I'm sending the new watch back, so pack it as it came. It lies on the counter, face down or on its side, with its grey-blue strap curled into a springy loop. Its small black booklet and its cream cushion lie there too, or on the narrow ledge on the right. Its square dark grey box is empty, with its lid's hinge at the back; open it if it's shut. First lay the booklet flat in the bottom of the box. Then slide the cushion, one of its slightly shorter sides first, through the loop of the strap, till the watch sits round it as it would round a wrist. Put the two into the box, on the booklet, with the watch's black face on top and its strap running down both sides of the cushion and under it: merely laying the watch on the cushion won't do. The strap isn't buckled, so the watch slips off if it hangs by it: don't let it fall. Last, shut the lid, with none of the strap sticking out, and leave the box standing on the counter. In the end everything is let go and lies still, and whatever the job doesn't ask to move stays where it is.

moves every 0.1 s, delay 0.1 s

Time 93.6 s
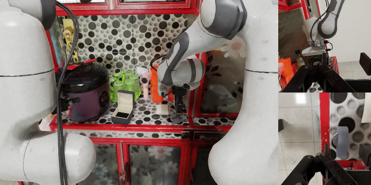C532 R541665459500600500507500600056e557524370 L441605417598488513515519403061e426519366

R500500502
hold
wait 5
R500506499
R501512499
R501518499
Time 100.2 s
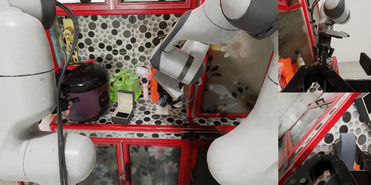C532 R519641448465591522439460568032e557512344 L441605417598488513515519403061e426519367

R473464483510476509490
R474465483509478509490 L512505508
R476467484508480509490 L524509515501500500500
R479470486507483508490 L531513521
R479471487507483508490 L538516526
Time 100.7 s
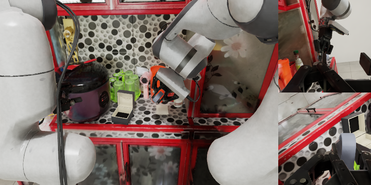C532 R512633444454586521427449546032e557511336 L443605418599488511514519403061e427519367

R479471488507483508490 L541519528502497500500
R479472488506484508490 L539518526502496500500
R479471489507484508490 L539518524501496500500
R478470489507483509490 L540519523501496501500
R478470490507484509490 L538518521501495501500
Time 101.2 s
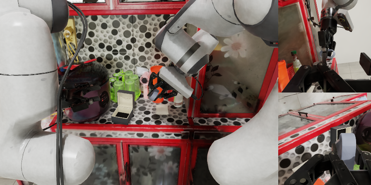C532 R507626440444581517423441524032e558510332 L459610426599487509511519403061e432520371

R478469491507484509490 L540518519501495501500
R477467492507483509490 L542518517501495501500
R477468493507484509490 L539517516501495501500
R477467494507484509490 L537513513501495501500
R478468495507485509490 L531509511501495501500
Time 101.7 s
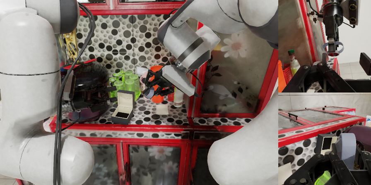C532 R502621436437577512423436506032e558510329 L473614430599487509511519402061e437521373

R479469495506486508490 L526506509501495501500
R481472497505489508490 L519504508501495501500
R478469495507486509490 L519496507501495501500
R475465492508482510490 L521488507501495501500
R479469494507485508490 L517488506501495501500
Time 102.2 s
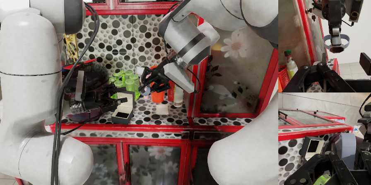C532 R497616434431573506427432488032e559510328 L483616431599487509511518402061e440521373

R484474498504491507490 L511489505501495501500
R489480500502495505490 L505492505500494501500
R491483501501497504490 L501495506499494500500
R492484501501498504490 L501497506499494500500
R492484501500498504490 L501498506499495500500
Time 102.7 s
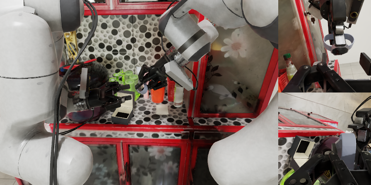C532 R494612432428570502432430477032e559510327 L487613432599488509511520403061e440519369

R494486502500499504490 L501498504499496500500
R496490501 L501498502
R498495501 L500498501
hold
hold
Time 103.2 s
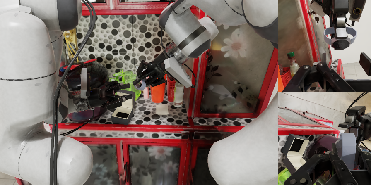C532 R492608433426567501435428476032e559510327 L488613433598488513515519403061e439518368

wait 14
L504498501499500501500
L508494500
L512489500498500502500
L515485500
L512485500
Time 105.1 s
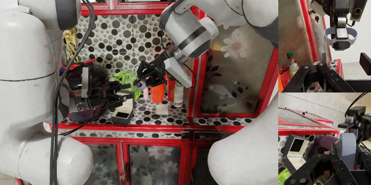C532 R492608432426567501435428476032e559510327 L489612433599489513515518403061e439518366

L509487499
L505491497
L504494497
L503496496
L503496497
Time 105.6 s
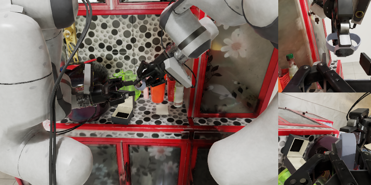C532 R492608432426567501435428476032e559510327 L491610434599490512514518403061e439516363

L503496497
L502496498
L500497499
hold
hold
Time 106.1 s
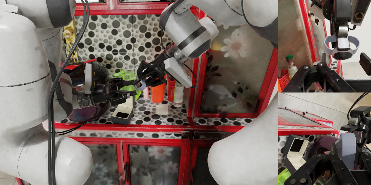C532 R492608432426567501435428476032e559510327 L492609433599490513515518403061e438515361

L499501501
hold
hold
hold
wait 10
L500501501500501500460
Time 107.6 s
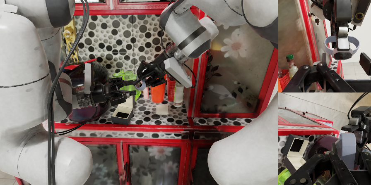C532 R492608432426567501435428476032e559510327 L492609433599490514515517403061e438515360

L500500501500501500460
L500500501500500500460
L500499500500500500460
L500499500500500500463
L499499500500500500465
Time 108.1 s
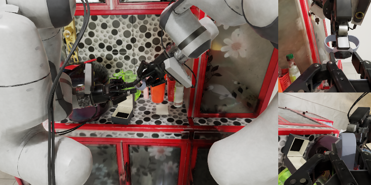C532 R492608433426567501435428476032e559510327 L492609433599490514515517403035e438515361

L499499500500500500465
L499499500500500500465
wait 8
R500500499500500500524
R500500499500500500524
R500500499500500500524
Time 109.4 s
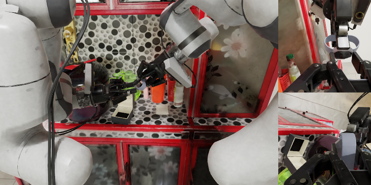C532 R492608433426567501435428476036e559510327 L492609433599490514515517403035e438515361

R501500500500500500516
R502500500500500500507 L501500497
L501500497
L501500497
L501500497
L501500497
L501500497
L501500497
L501500497
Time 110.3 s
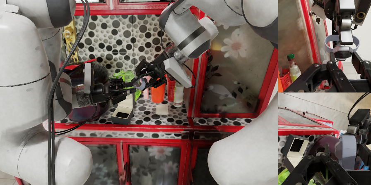C532 R492608432426567501435428476056e559510327 L491609433599490514516517403035e438515361

R509492500 L501500498
R516485500 L501499498
R523479500
R528473499
R527481503501500496500
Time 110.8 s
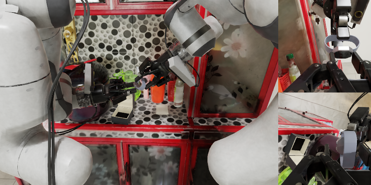C532 R496606433425566501436427476056e560510326 L492609433599490514515517403035e438515361

R526490507500502493500
R520509514499503489500 L497502499506500501490
R516523519498505486500 L493505498512500502490
R512529523498506486500 L492506497515499503490
R510536528498506485506 L491506497517499503490
